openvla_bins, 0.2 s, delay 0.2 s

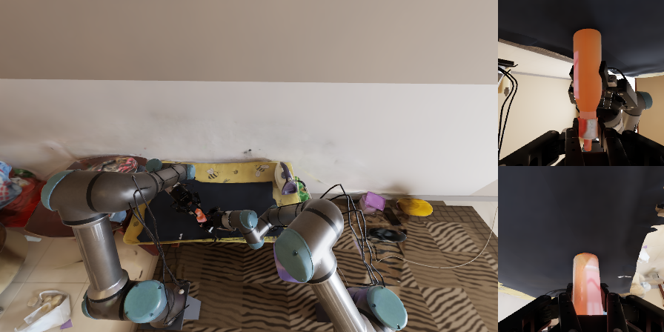R -241 278 972, -81 17 57, -27 74 -61, 42. L -248 223 912, 75 56 -34, 65 -58 48, 29. Camera 1049, 0 -64 -77

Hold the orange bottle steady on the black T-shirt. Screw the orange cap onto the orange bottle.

128 128 128 128 128 128 7 127 128 128 127 128 128 140
